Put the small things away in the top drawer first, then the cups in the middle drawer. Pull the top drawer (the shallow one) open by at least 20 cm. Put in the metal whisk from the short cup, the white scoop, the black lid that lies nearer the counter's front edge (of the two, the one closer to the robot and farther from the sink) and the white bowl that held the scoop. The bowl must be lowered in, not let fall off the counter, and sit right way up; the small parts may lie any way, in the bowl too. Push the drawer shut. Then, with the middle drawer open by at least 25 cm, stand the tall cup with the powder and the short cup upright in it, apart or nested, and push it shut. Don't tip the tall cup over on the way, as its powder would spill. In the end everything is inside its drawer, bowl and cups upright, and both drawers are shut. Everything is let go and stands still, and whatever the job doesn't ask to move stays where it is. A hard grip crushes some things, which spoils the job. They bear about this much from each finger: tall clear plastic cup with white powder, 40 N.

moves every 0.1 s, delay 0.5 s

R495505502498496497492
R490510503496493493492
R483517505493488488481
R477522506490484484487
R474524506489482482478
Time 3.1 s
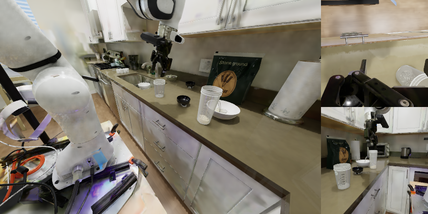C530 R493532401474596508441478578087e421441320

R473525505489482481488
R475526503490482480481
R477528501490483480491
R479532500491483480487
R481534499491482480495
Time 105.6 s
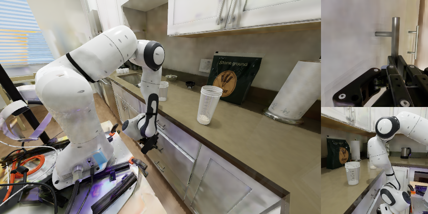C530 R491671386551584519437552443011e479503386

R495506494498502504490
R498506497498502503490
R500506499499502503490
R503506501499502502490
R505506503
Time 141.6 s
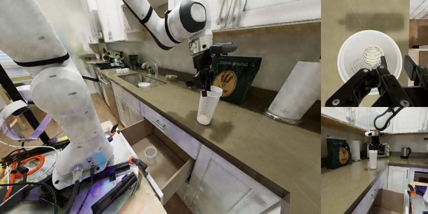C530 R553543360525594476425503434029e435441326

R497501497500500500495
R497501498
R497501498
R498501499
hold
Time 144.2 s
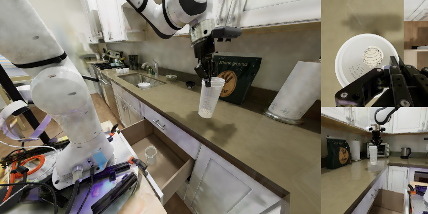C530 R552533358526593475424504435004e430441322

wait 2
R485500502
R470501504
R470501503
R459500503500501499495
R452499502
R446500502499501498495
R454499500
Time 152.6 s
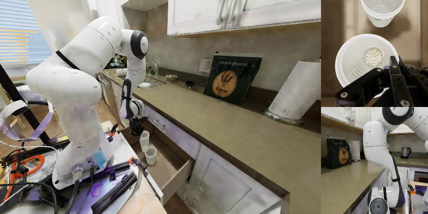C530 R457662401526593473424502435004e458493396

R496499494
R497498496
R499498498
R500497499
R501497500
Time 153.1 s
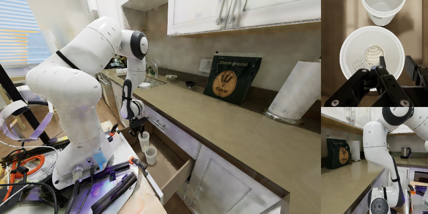C530 R457663402526593474424503435037e457493396

R501497500
R501497501
R501497501
R501497501
R501498500
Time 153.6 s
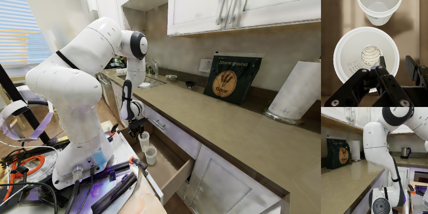C530 R456663400525593474424503435037e457493396

hold
hold
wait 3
R499485501
R498470501
R492458505500500498500
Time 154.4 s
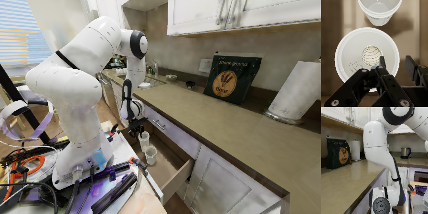C530 R456663400525593475424503435037e457492396

R487450509499500496500
R474448517498499490489
R464449523497498484489
R454449529497497480483
R448450533497497477491
R445450534497498476484
R446451537498499476491
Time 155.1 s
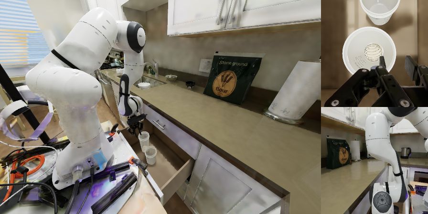C530 R454654403527593476423506436036e453484393

R449463531498501478488
R452474524497502480494
R458486515497503483495
R457501506495503484500
R455514498494504484500
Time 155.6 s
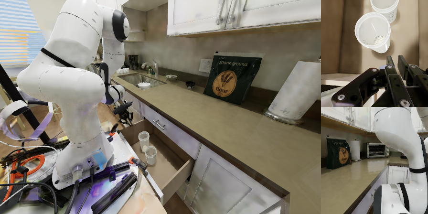C530 R437635414551583477430524433011e435474391

R453521494494504484500
R451528489493504484498
R450532485493505485498
R451534483493505485498
R464528486494506489498
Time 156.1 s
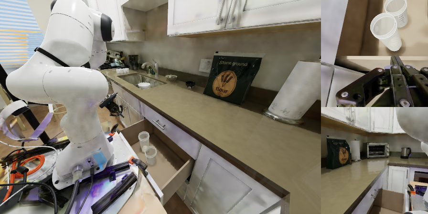C530 R423623423569569479439540432002e419474392

R470532482492508490498
R475536478491511490498
R480534479491512491498
R485538473489513491498
R490541467488515492498
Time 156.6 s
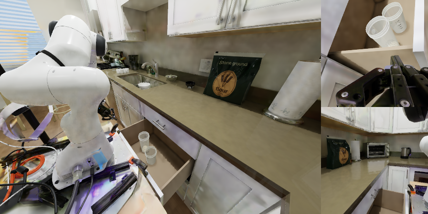C530 R407628420581554478448549430002e403490398

R499536464489514493498
R507531463491512495498
R513521464493509497498
R516513465495507498498
R515507474496506500498
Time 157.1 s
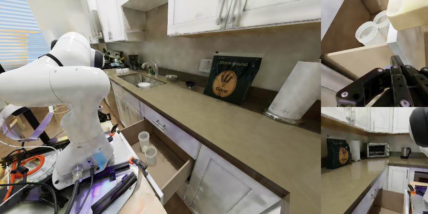C530 R399638414585542469450551430002e394508400

R515505482496506501498
R515503491497505502498
R516502498497504502498e508496503
R519501503497504502498
R522501506497503501498
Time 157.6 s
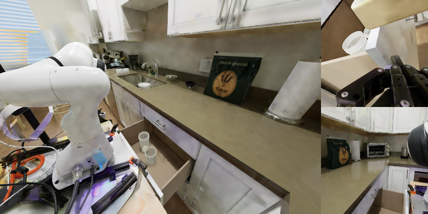C530 R403647405585534461448551431002e393518401

R526501509496503501498
R529501512495503502498
R532501515497501500498
R534501518500499498498
R539502523503497495498
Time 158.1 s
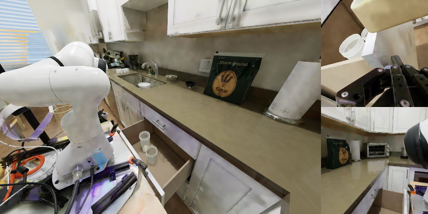C530 R407647405584535459447551433002e395518402

R543502527505495492498
R541502525506495491498
R542502526507495490498
R542503527508494489498
R538505525507495490498
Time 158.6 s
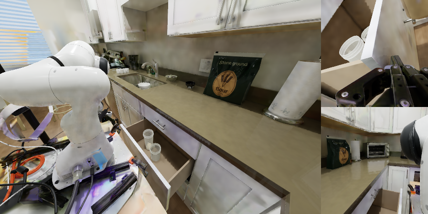C530 R415647410584534459446553434002e397517402

R538507526507494490498
R539508527507494490498
R537509526506494491498
R539509527505494491498
R539509527505495491498
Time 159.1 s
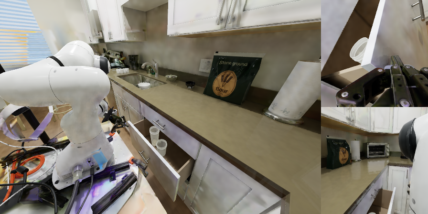C530 R430646421590529469457565438002e398518403

R533509522504496492498
R529509519502497494498
R526510516501499496498
R517510510
R515511509
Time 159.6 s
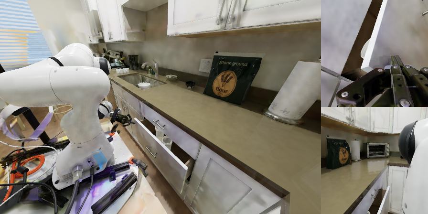C530 R441646431595523478468575441002e398521403

R514511508
R514512507
R515512507497500500498
R515512508496500501498
R515512507496500501498
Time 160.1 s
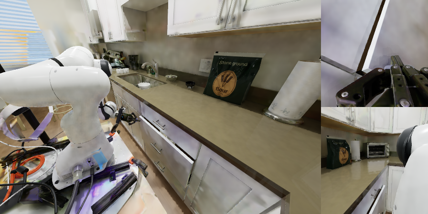C530 R451645439597517483476580445002e399525403

R514512507496501501498
R514512507495501501498
R514512506495501501498
R511512504495501501498
R509512502495500501498
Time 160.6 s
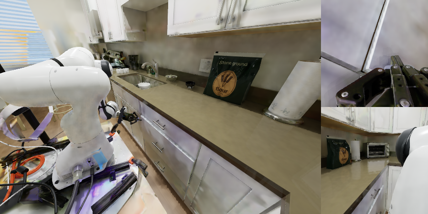C530 R454645442597516484477581446002e400526404

R507512501495500501498
R506512500495500501498
R506512500495500501498
R506512500495500501498
R506512500496501501498
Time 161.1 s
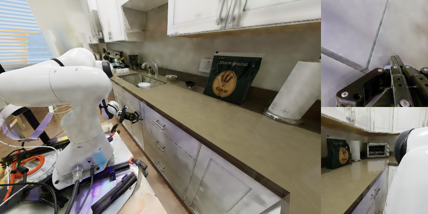C530 R457645444597516483477581447002e401527404

R506511500497501501498
R506510500497501501498
R506509500
R506508500
R506507500
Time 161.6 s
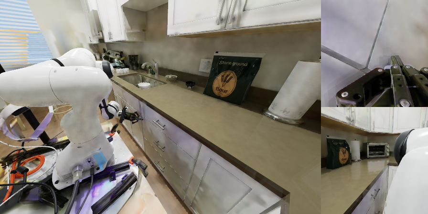C530 R457645444597516483477581445002e401527404

R506505500
R506505500
R506504500
R506504500
R506504500
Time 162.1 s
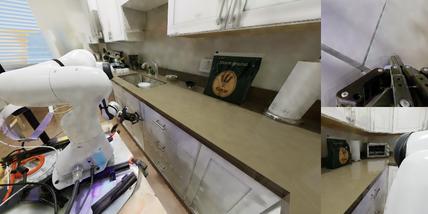C530 R457647444597516484477579444002e401528404

R506504500
R506504500
R506504500
R506504500
R506504500
R499495497499501501531
R492487494499501501531
R481472490500501501540
R472456487500501500540
R475457488500501499540
R479465486500501500540
R485478482499502500540
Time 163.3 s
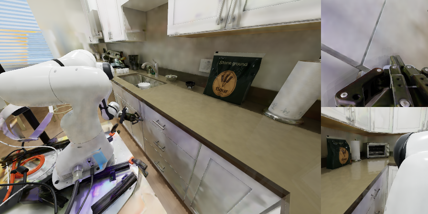C530 R457648444597516483477579443009e401528404

R490487480499502500535
R492491480499502500526
R492493481499502500517
R492493484500503500507
R493493489
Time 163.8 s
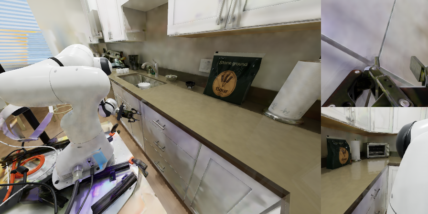C530 R451639445597517485477580444056e400522403

R496495494
R499498498
hold
R501502500
R501502501
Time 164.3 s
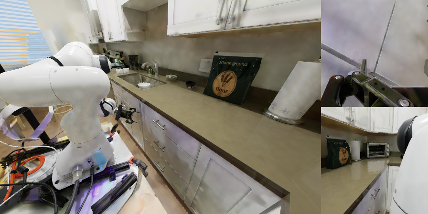C530 R450638441597517483476578443087e399519403

R501502501
R501502501
R501502501
R501502501
R501502501
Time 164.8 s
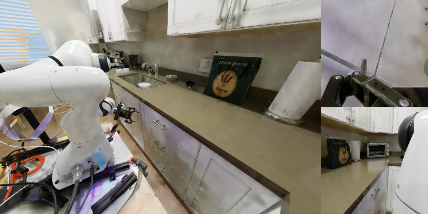C530 R449636440597517482476579444087e399517403

R501502501
R501502501
R501502501
R501502501
R501502501
R501502502
R500502502
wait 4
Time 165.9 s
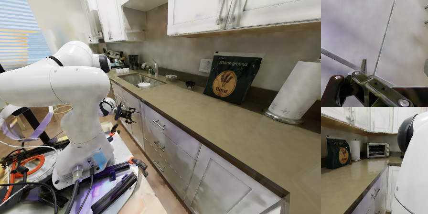C530 R449637440597517482476579444087e399518403

done
